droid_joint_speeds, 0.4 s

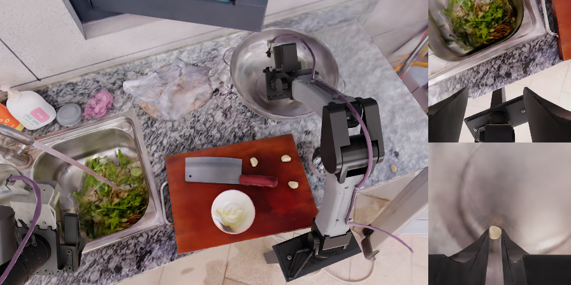R joints -8 119 82 -19 2 3, 480 -384 27, 55 -11 -83, -21 -98 -1, 13. L joints -24 60 82 -76 0 1, 188 227 272, 53 -23 -82, -41 -91 -1, 64. Camera 46 -25 859, 37 -13 -92, -34 -94 0

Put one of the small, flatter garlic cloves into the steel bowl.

[0.00, 0.01, 0.01, -0.01, -0.01, -0.02, 1.00, 0.00, 0.00, 0.00, 0.00, 0.00, 0.00, 0.26]
